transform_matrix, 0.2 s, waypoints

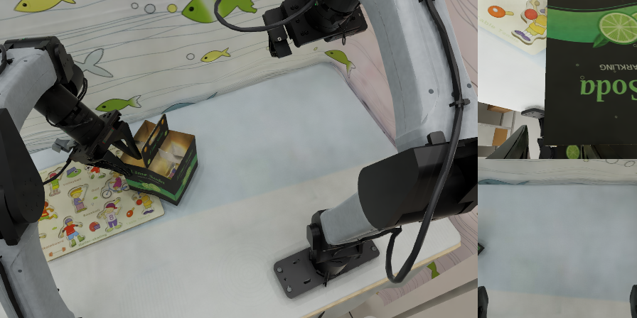R 273 -278 312, 47 -1 -88, -1 -100 1, 98. L 292 48 122, -43 -43 -79, 73 -68 -3, 37. Camera -120 11 709, 48 -22 -85, -41 -91 0
right matrix: 0.885 -0.011 0.466 0.273 -0.006 -1.000 -0.011 -0.278 0.466 0.007 -0.885 0.312; gripper: 0.098
left matrix: 0.524 0.733 -0.434 0.292 0.593 -0.680 -0.432 0.048 -0.612 -0.031 -0.790 0.122; gripper: 0.037

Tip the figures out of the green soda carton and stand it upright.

right matrix: 0.884 -0.010 0.467 0.273 -0.006 -1.000 -0.011 -0.278 0.467 0.007 -0.884 0.313
left matrix: 0.526 0.717 -0.456 0.283 0.589 -0.695 -0.413 0.045 -0.613 -0.052 -0.788 0.115; gripper: 0.038
